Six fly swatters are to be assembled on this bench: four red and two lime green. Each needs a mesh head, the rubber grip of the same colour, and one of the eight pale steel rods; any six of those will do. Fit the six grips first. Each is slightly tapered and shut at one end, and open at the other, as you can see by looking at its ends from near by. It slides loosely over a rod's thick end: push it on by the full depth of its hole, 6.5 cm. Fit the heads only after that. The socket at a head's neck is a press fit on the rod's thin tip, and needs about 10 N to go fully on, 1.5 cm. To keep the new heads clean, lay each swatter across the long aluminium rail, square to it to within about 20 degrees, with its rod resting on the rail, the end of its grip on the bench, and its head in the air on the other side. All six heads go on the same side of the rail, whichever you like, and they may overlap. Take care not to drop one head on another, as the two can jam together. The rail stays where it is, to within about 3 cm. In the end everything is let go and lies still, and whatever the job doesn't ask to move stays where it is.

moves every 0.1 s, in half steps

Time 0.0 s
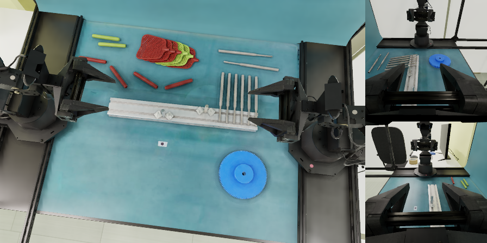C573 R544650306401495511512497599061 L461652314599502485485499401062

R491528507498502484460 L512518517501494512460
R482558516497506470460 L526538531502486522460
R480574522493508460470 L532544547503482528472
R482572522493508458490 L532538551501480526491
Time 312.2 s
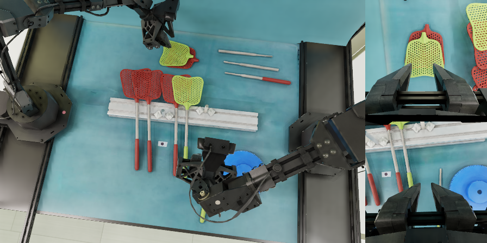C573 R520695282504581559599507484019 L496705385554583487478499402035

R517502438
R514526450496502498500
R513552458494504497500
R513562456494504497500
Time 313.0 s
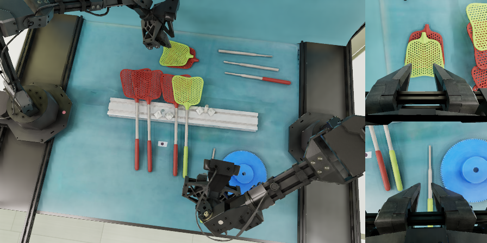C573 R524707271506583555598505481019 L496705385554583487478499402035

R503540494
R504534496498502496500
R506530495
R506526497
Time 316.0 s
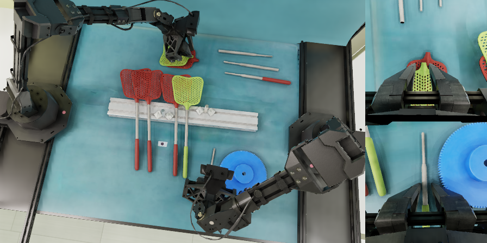C573 R526722271513582555598499478019 L514718381560579487480500402020

R494498497 L504518500
R493496495 L502516500498500502500
R494498497 L502514500
R493496495 L502512500
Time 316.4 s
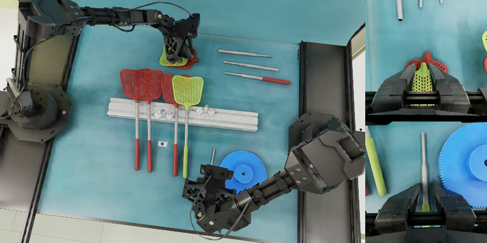C573 R526722271513582555598499478019 L514720381559580487480499402020

R494498497 L500512500
R496498496 L502506500
hold
hold
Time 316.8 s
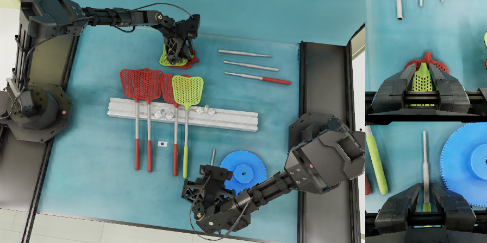C573 R525722270513582555598499479019 L514721381559580487480498402020

hold
hold
hold
R500500500500500500481 L500500500500500502480
R500500500500500500481 L500500500500500502480
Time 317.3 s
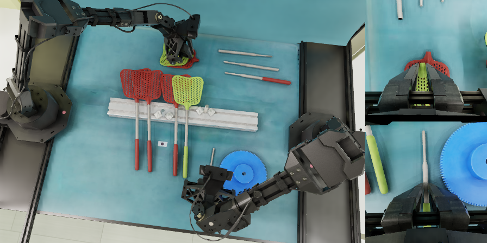C573 R525722270512582555598499479008 L514721381559580487480499402009

R500500500500500500493 L500500498500500500492
R500500500500500500493 L500502498498500500492
R500500500500500500493 L500502498498500500492
R499460488 L500462500
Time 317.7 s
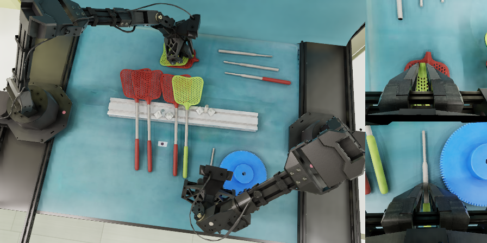C573 R525722270513582555598499479008 L514721381558580487480498402009

R495418476502498500493 L500422500
R495408472500482500493 L500388498502496500492
R493414475498468502493 L502366496506492497492
R492426483498460504493 L491372475506492497492
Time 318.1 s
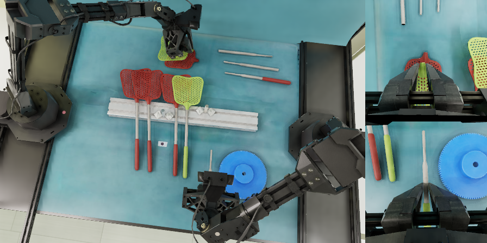C573 R524710266507582557600497492008 L513708379557582487484496401009

R491428491498458504493 L483384454506492497492
R494438503498462502493 L472418435506490497492
R495444511498466502493 L466448427504492500492
R497456512500472502493 L469466437504494500492
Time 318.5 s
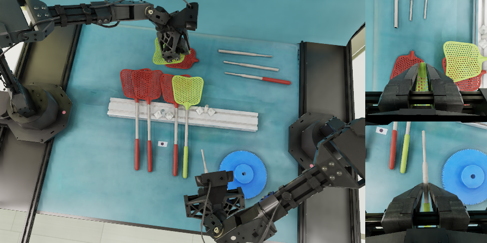C573 R522700265493582556599497516008 L509695368557582492490497401009

R496460521500472504493 L467474439502492500492
R497460527500470504493 L463478438502490500492
R497464527500474502493 L467480441504492500492
R496470535500474502493 L469480437504494500492
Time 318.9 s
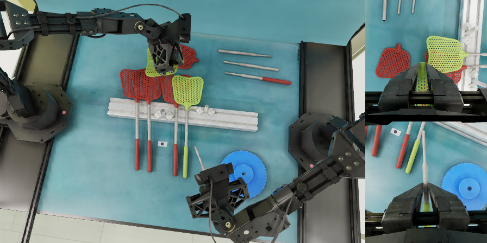C573 R521694267482582554594497535008 L503693357556583495495498400009

R495476545500472502493 L464482434502492500492
R493478545498476502493 L467486441502492500492
R493480547498474502493 L467486439504494500492
R494484549500472502493 L464486436504492502492
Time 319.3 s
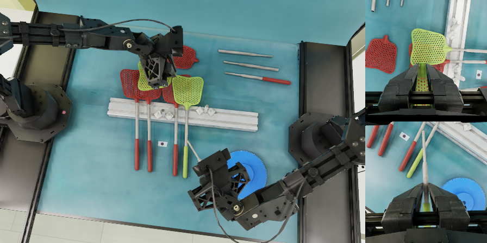C573 R520691273473583549586497551008 L498690346555583499502497400009

R495486545500474504493 L467488441504494502492
R495488547500474502493 L467488439504496502492
R496488549500472502493 L465490438504494502492
R495488545498476502493 L467490443504494500492
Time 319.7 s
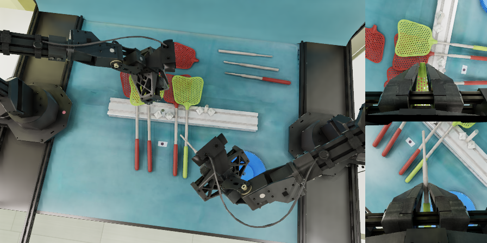C573 R519688280465583543575498566008 L492688334554584502507498400009

R495488547498476502493 L467490439504496502492
R495490547500472502493 L465492438504494502492
R497492543498474502493 L467492441504496502492
R497492543498474502493 L467492439504496502492
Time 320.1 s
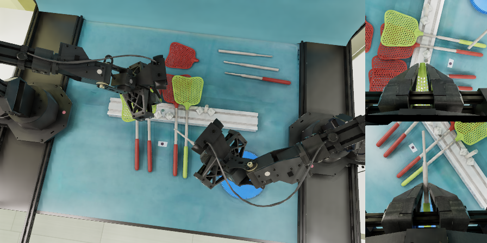C573 R518686287457583537562498578008 L487686323553585505512498401009

R499492540498476500493 L470494445504494502492
R498494536498478500493 L472496449504496502492
R499498528498486500493 L480498464
R495496529498488502493 L495498476504498502492
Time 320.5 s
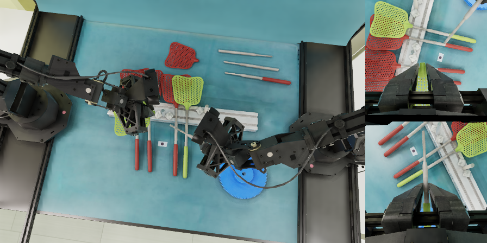C573 R517685292453583530551497586008 L483685314552585507515499401009

R493498529498488502493 L508498481
R493498531496490502493 L514498484502498502492
R495500527496492500493 L518498484
R495500523498494500493 L517498488502498502492
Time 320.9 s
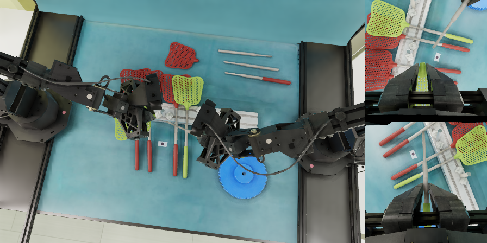C573 R515684296451583526544498590008 L484684311551586508517499401009

R496500519498494500493 L517496488
R497500512 L513498490
R497500508 L511500495
R499500506 L510500499
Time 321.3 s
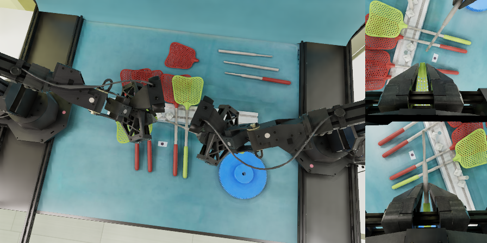C573 R515684298451583525542497591008 L485684309550586509518500402009

R498500504 L510502503
R496500504 L510502501
R494500505 L510500501
R496500502 L510500501
